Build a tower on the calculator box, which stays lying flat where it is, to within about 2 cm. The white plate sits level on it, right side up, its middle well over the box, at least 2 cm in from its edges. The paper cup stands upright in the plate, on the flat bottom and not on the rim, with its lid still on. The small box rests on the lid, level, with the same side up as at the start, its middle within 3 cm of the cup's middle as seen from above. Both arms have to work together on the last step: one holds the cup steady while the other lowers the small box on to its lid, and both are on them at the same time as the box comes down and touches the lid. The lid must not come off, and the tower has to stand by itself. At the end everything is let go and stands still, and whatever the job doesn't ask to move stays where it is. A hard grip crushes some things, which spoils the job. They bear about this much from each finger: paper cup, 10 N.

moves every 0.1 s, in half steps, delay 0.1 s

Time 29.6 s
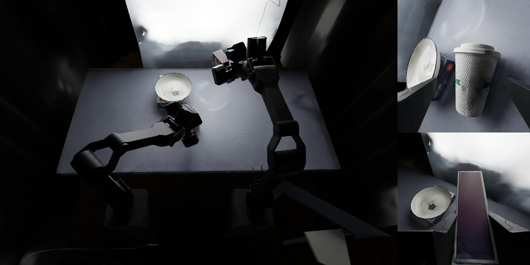C561 R523658412459556572588501548027 L484707382518566573542562433086

hold
hold
R500500500500500500504
hold
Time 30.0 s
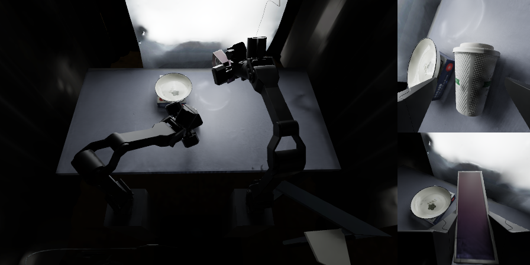C561 R523658412459556572588501548027 L485707382518566573542562433086

hold
R500500500500500500490
hold
R500500500500500500504 L499510507495500503500
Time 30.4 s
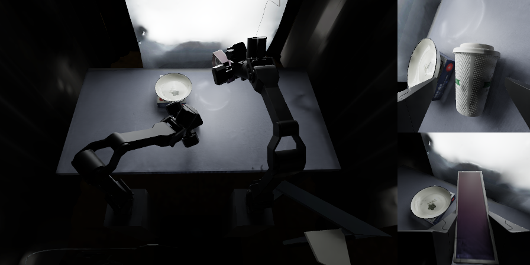C561 R523658412459556572588501548027 L485707382518566573542562433086

L499520514488500507500
L500524516486500508500
R500500500500500500490 L500524516487500509500
L500520512489500508500
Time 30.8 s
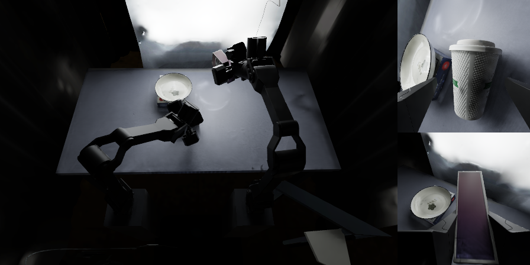C561 R523658412459556572588501548027 L484711385514573567540558429086

L500520512489500508500
R500500500500500500504 L500524516487502509500
L500526516487502509500
L500526516486500508500
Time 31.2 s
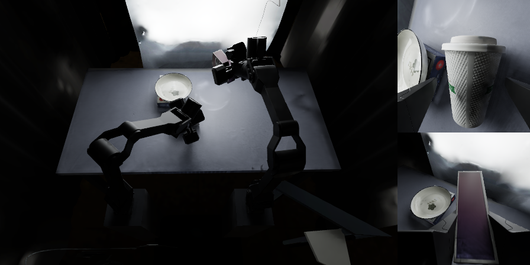C561 R523658412460556573588501548027 L484716388510579560535554424086

R500500500500500500490 L500520512488500507500
L500518512489500506500
R500500500500500500504 L500520512492500507500
L500518512
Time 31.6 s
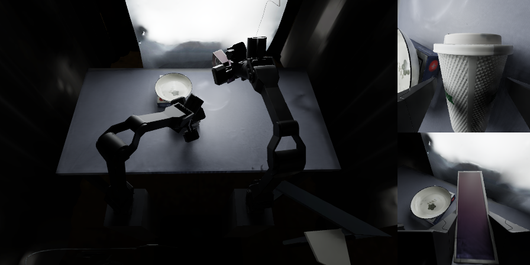C561 R523658412460556573588501548027 L484720390506584554534549420086

L499514507
R498500501500500500490 L500508504500500500494
L502504504500500500494
L501504502500500500490
